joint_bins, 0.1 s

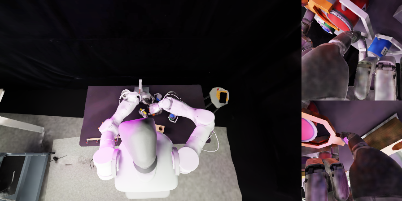R joints 85 -39 -19 88 -130 -9 38, 377 -69 69, -1 2 -100, -12 -99 -2, 17, tips -39 -83 192, -37 -112 197, -24 -81 96, -2 -80 90, 17 -88 80. L joints 56 -14 29 52 -116 19 25, 485 -64 61, -38 -53 -76, 87 -49 -10, 0, tips -36 91 181, -36 103 186, -24 86 93, -4 87 86, 15 92 76. Camera 41 -14 1267, 36 -2 -93, -3 -100 2

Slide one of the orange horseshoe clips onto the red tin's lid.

132 129 123 128 131 126 126 0 128 128 128 128 128 128 128 128 128 128 128 128 128 128 128 128 128 129 128 127 129 128 0 128 128 128 128 128 128 128 128 128 128 128 128 128 128 128
